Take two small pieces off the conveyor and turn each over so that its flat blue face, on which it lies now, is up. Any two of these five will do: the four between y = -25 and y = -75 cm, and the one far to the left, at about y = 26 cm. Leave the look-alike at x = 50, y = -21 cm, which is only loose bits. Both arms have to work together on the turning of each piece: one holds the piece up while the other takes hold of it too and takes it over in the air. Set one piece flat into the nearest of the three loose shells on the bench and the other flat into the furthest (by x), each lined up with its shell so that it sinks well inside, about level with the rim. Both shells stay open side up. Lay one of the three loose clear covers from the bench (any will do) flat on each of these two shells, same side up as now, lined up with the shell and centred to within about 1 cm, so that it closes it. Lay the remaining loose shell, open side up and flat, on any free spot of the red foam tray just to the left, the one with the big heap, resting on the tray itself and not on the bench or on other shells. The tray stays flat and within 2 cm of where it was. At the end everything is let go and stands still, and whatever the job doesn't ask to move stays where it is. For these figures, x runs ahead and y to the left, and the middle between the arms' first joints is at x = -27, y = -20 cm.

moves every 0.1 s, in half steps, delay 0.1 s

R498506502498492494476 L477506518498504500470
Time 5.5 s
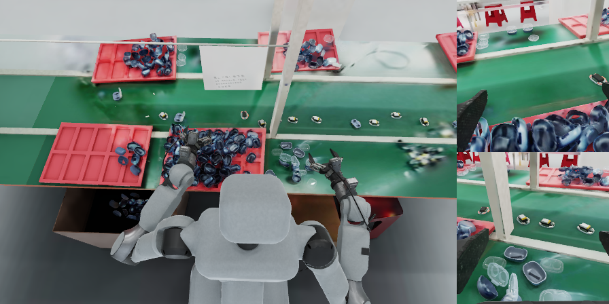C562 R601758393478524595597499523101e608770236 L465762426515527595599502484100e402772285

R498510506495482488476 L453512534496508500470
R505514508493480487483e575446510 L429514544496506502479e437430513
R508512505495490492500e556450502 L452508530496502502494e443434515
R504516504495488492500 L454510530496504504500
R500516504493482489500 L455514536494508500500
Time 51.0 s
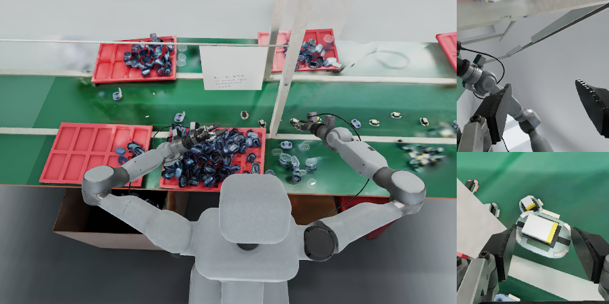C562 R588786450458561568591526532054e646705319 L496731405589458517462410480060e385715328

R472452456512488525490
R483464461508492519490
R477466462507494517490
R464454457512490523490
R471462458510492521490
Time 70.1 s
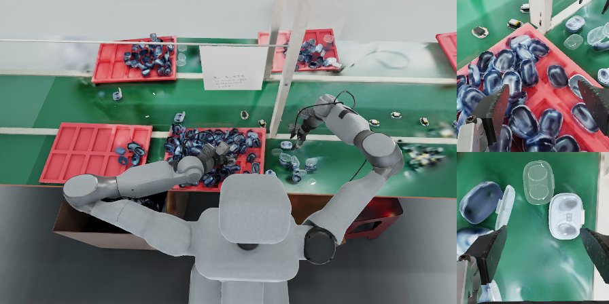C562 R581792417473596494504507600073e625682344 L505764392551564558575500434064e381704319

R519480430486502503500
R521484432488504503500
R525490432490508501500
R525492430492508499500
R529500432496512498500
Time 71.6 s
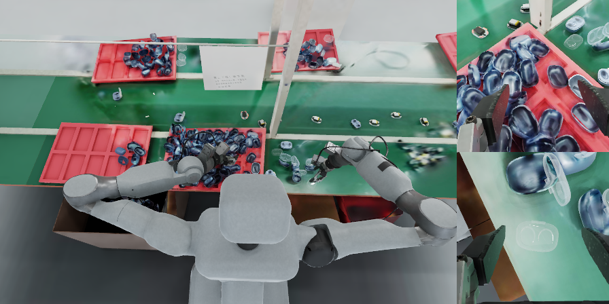C562 R602797376475597505543507590075e652694293 L505764392551564558575500434064e381704319

R509510487506510498500e503508468
R511512483504508498500
R505510488504508500500
R505510492504506500500
R505508490502506500500e490446499
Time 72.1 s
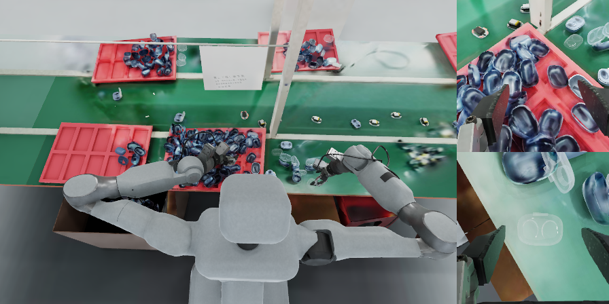C562 R605799374477597511551502586075e653697285 L505764392551564558575500434064e381704319

R509508487502506498500e486432505
R513514483502506496500
R503510486
R502502494e496488504
Re498490506
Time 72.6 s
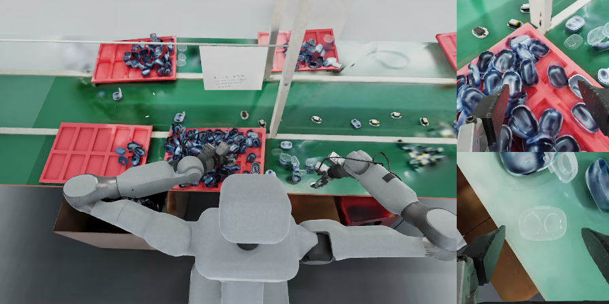C562 R606801372478597514555500584075e651689284 L505764392551564558575500434064e381704319

R502502498
hold
hold
R500520498498498500500
R500534500
R500536500500498500500e502506520
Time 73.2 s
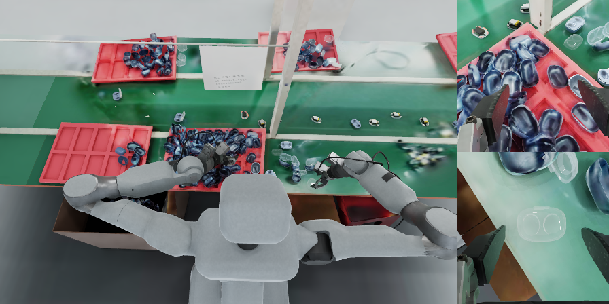C562 R606803372478597514554500584075e651689285 L505764392551564558575500434064e381704319

R500526502e496488522
R502522498498498498500
R502518498
R500516500e495486518
R500516500e494476523
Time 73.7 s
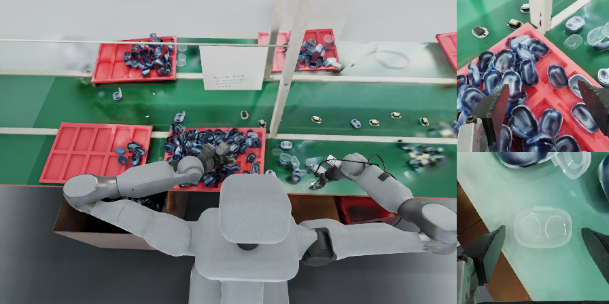C562 R606809372478597514553500585075e652691289 L505764392551564558575500434064e381704319

R502516498
R500516498
R500510500
R502504500e493480515
Re493478515
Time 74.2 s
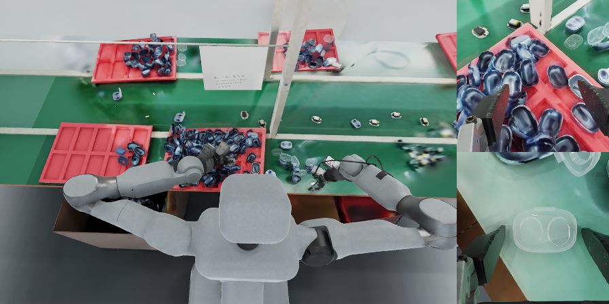C562 R606812372478597513553500585075e651689292 L505764392551564558575500434064e381704319

R504502498
R500504496
hold
hold
hold
R500500500500500500472
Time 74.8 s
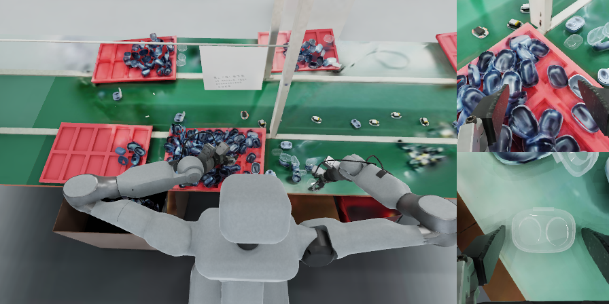C562 R606812372478597513553500585075e650686293 L505764392551564558575500434064e381704319

R500500500500500500472
R500500500500500500480
R500500498500500500486
R500500498500500500486
R500500498500500500486
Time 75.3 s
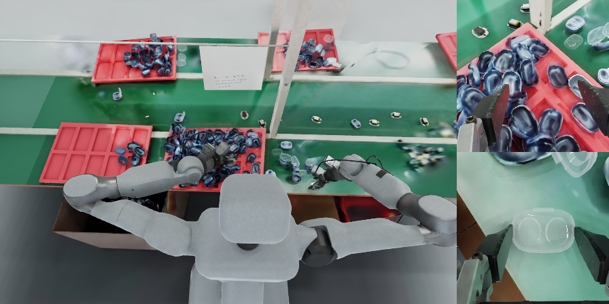C562 R606812372478597514553500585061e650685293 L505764392551564558575500434064e381704319

R500466498500498500490
R500430498500494500490
R481420516502480498490
R462432521500468494490e469438539
R450452522500462494490e465442563
